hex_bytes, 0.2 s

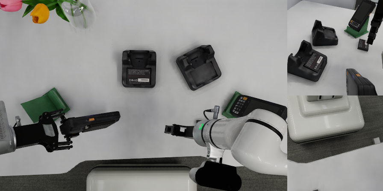R 100 765 -19, -25 97 -1, -95 -25 19, 57. L -174 712 -6, 76 63 16, 30 -12 -94, 32. Camera 878, 0 99 10, 100 0 0

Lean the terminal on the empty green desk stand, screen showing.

7D57358518908063F51367647636D9881752B92FFF
